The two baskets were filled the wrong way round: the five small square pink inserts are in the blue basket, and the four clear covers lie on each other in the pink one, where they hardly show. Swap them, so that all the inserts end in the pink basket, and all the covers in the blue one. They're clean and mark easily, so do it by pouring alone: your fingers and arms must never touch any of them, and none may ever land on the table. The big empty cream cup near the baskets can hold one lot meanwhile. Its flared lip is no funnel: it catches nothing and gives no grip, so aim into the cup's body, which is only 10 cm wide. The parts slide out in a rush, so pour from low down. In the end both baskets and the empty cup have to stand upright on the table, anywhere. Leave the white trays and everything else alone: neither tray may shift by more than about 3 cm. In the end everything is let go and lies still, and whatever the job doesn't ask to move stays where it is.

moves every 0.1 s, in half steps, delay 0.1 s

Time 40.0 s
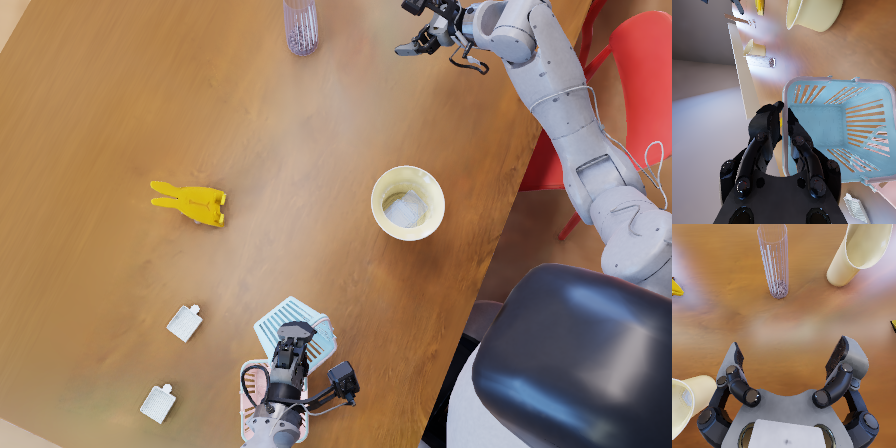C578 R537786408429561535545501589121e619769320 L486778271523548585527580447002e480713142

L494516546483490473499e476524543
L497520544483488470499
L497524541482488471499
L496526542480490472499
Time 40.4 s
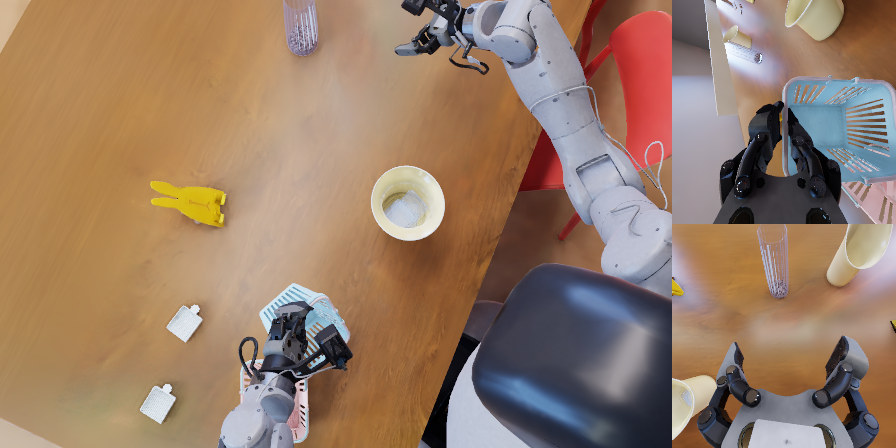C578 R537786408429561535545501589121e619769320 L485784279527554580548564440002e475717152

L497530541480490472499
L497530541483488473499
L498534538483488473499
L499538537480490472499
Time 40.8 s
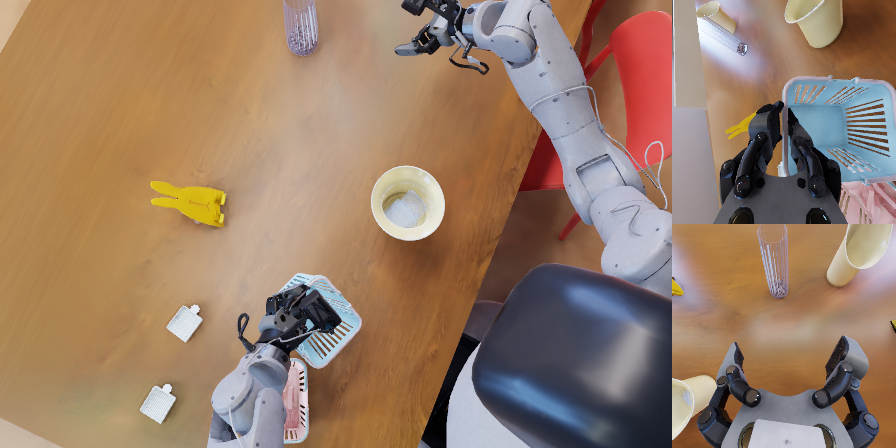C578 R537786408429561535545501589121e619769320 L484793287532559574565544437002e472721163

L499540537480490472499
L499540537482488471499e499536555
L499544534482488471499e502538553
L502544534482488471499
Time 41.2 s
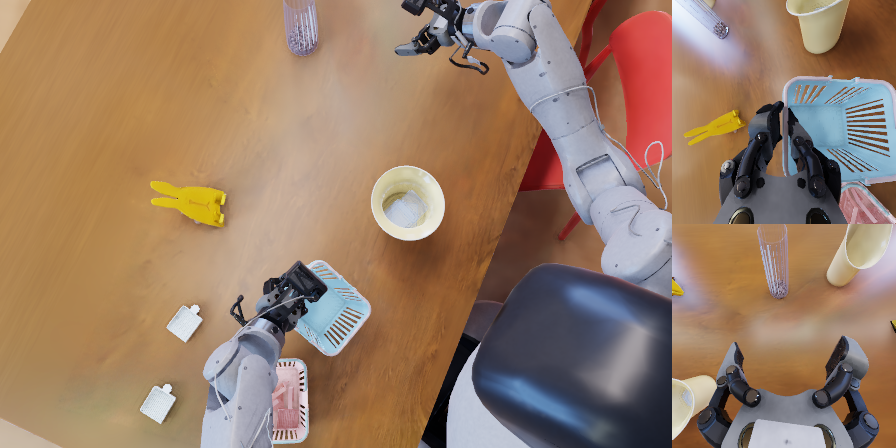C578 R537786408429561535545501589121e619769320 L484802293539562568576519438002e471726175

L504548533480490472499
L505550532480490472499
L504556530482488471499
L505556525484488474499
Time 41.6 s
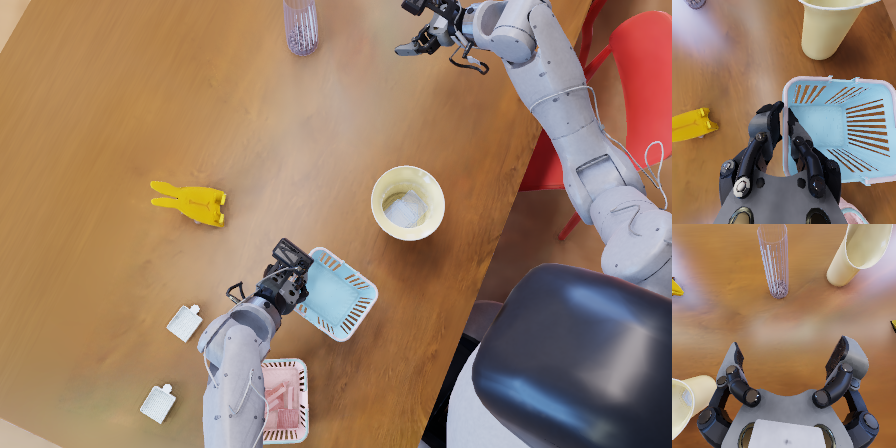C578 R537786408429561535545501589121e619769320 L485812299546562563582497443002e473732185

L503540516487492485499
L504534507494498492499
L501532504
L503534500497498497499
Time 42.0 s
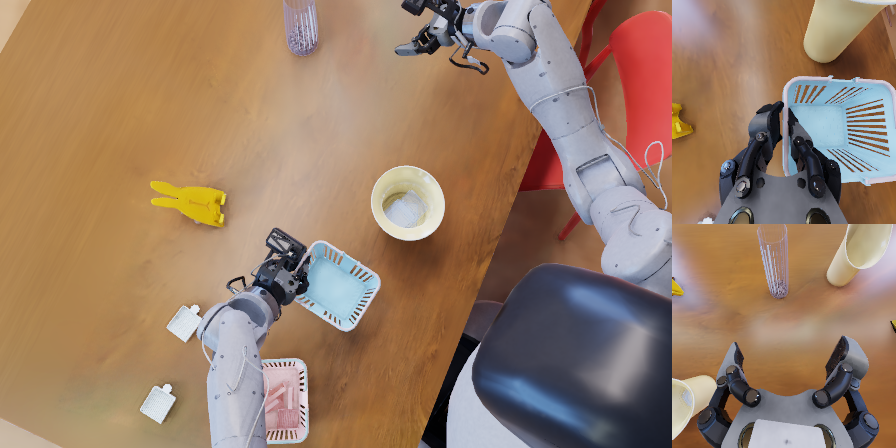C578 R537786408429561535545501589121e619769320 L486821301549562562583488446002e476737193

L503526500
L503520500497500497499
L501516502
L501516502
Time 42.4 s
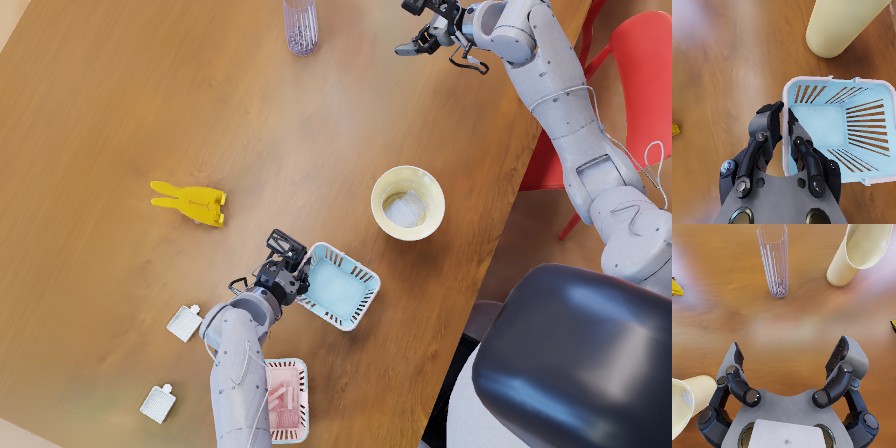C578 R537786408429561535545501589121e619769320 L486825301549562561583486447002e477739195

L503514500500500497499
L502514499
L500514500499498498499
L503508500
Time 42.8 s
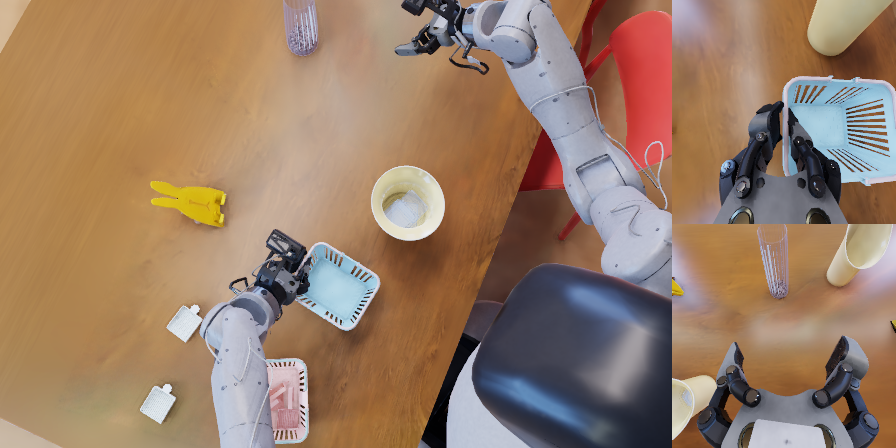C578 R537786408429561535545501589121e619769320 L486828301550562561584485447002e478740196

hold
hold
hold
L502502499500500500540
L502502499500500500540
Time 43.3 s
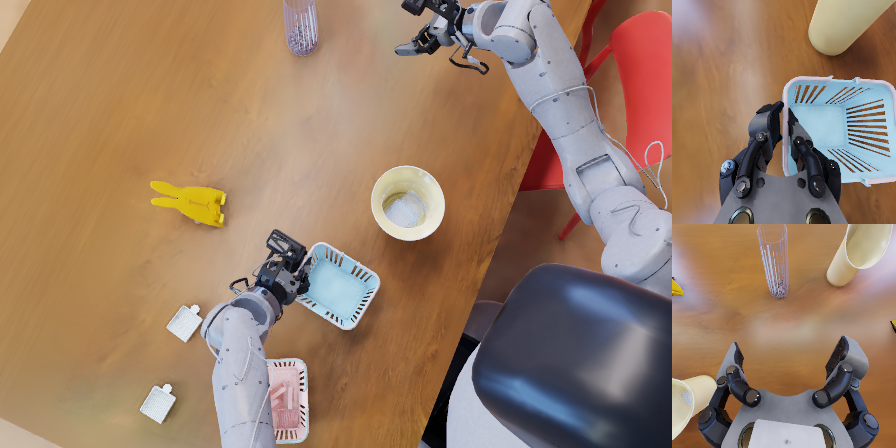C578 R537786408429561535545501589121e619769320 L486828301549562561584485448010e479741197

L502500499499502498540
L500500500500502500535
L498500501500500500522
L497498500500500500510
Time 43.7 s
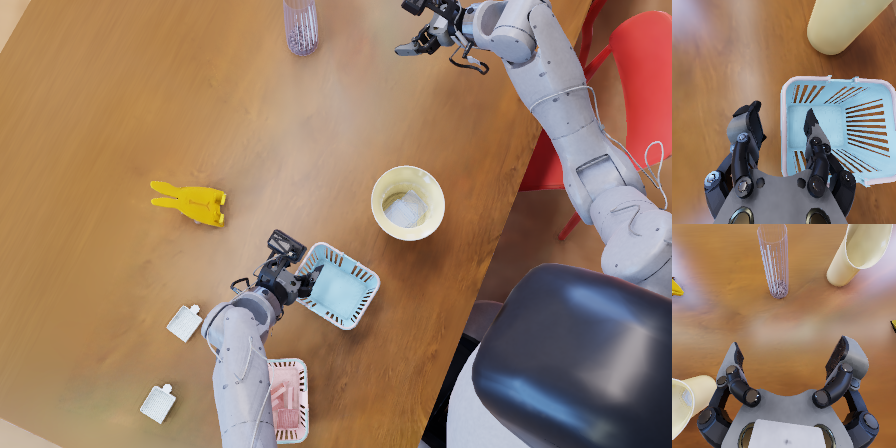C578 R537786408429561535545501589121e619769320 L486828301550562561583485447063e479741197

hold
hold
hold
hold
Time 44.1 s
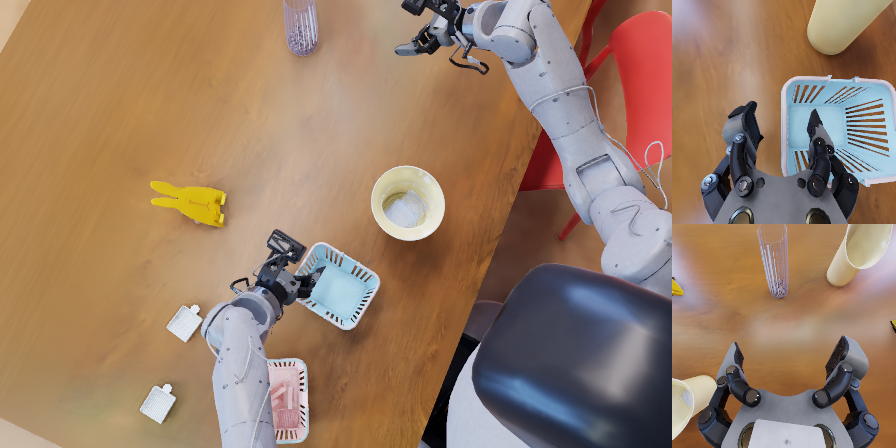C578 R537786408429561535545501589121e619769320 L486828301550562561583485447064e478740196

L497474503
L495450504
L511424514
L531414519501502504500
L555432520502506506500
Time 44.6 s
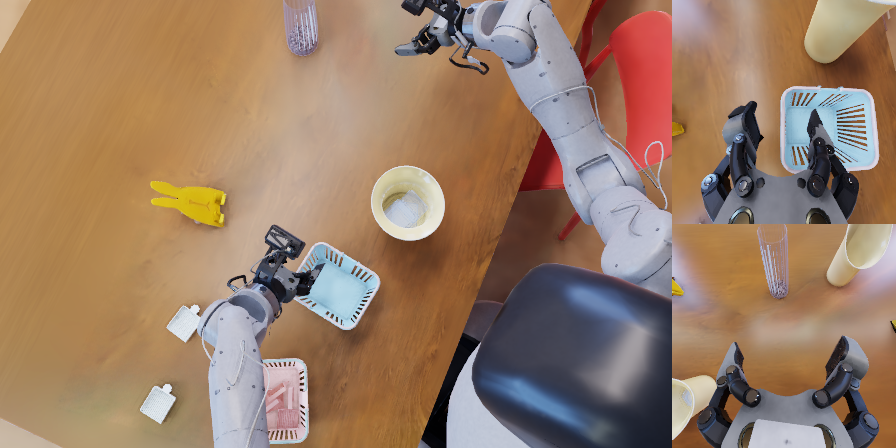C578 R537786408429561535545501589121e619769320 L488816302549563560584485447064e475736194

L565456519502508506500
L568474514501508504500
L568476517499508506500
L572476519499508506500
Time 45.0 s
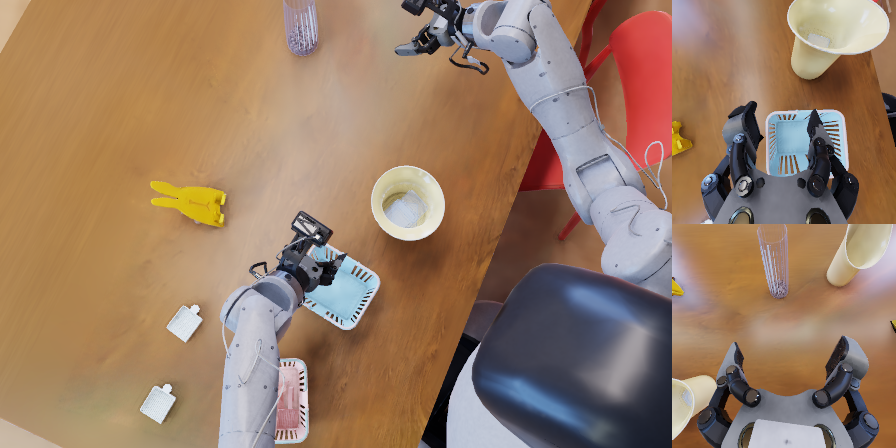C578 R537786408429561535545501589121e619769320 L500809306548565558582489444064e474732193

L571474517501506504500e504508512
L570474516501506504500e507510512
L572474519501508504500
L571476517501508504500
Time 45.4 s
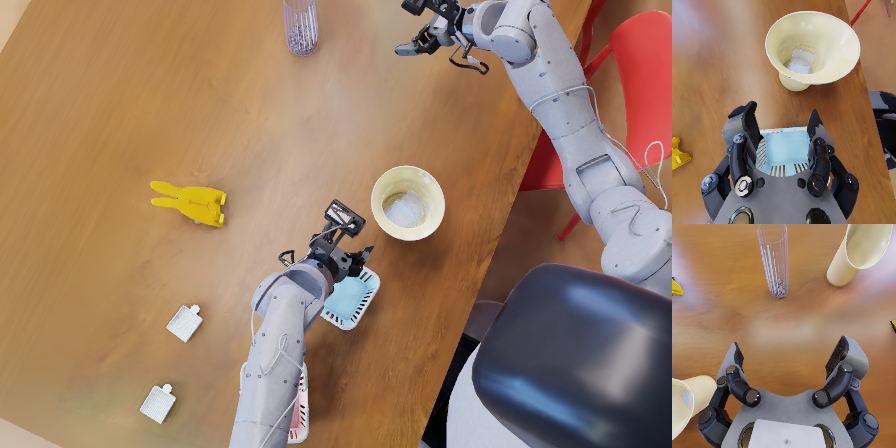C578 R537786408429561535545501589121e619769320 L514805309548567556580492440064e475733196

L569478518501506507500
L572480519501506507500
L574482517501508504500
L572492516499508506500e519518533
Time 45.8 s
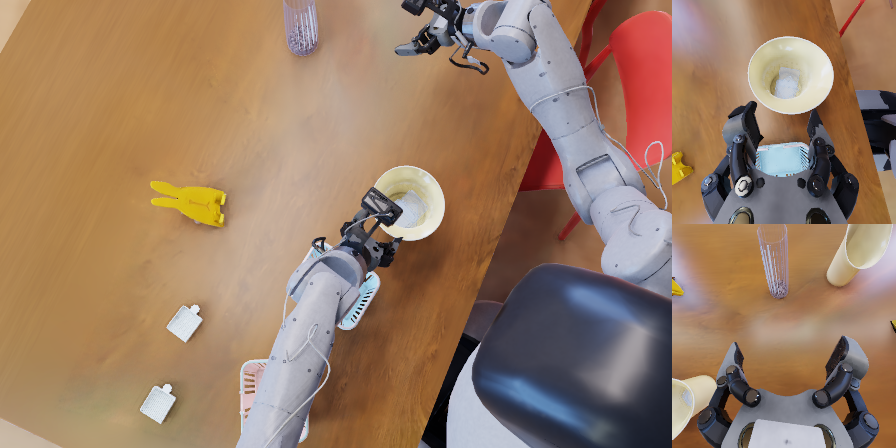C578 R537786408429561535545501589121e619769320 L527801313547569555578496438064e477733203

L571500517499508506500e523522535
L571500517501506504500
L543502509
L535508505500504503500
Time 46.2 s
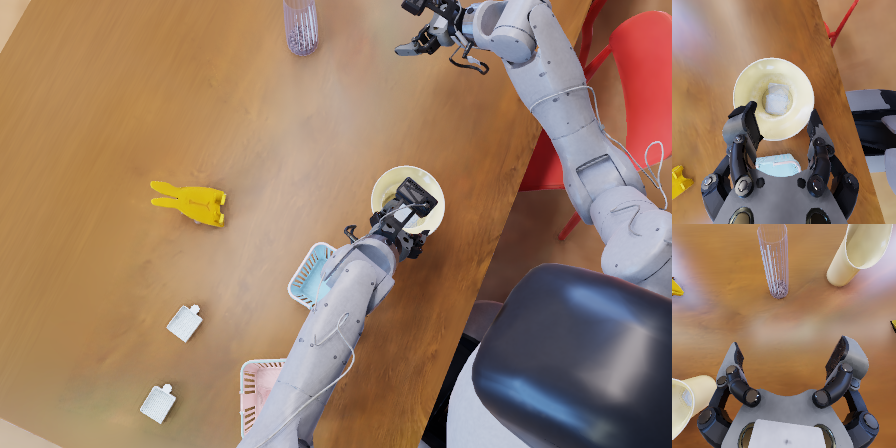C578 R537786408429561535545501589121e619769320 L539801317546571553576500435064e481736209

L531514506
L533512506498504501500
L525512505
L519510505500502503500
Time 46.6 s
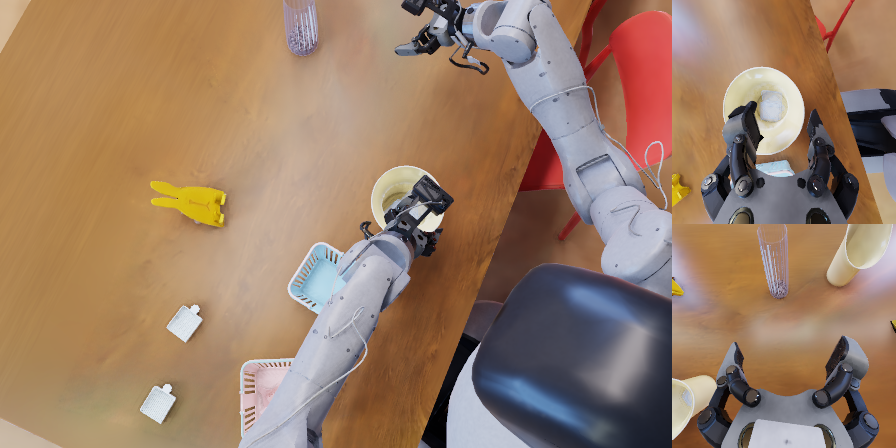C578 R537786408429561535545501589121e619769320 L544803318546572552574500433064e483737213

L515508503
L515508503
L515508503
L514508501500502503500
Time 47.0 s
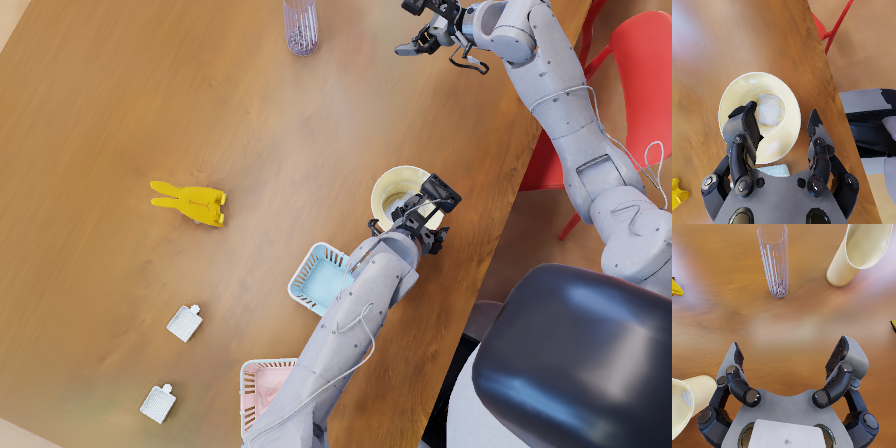C578 R537786408429561535545501589121e619769320 L547804319546572551574501433064e484738214

L514506501
L508504501e507510502
hold
hold
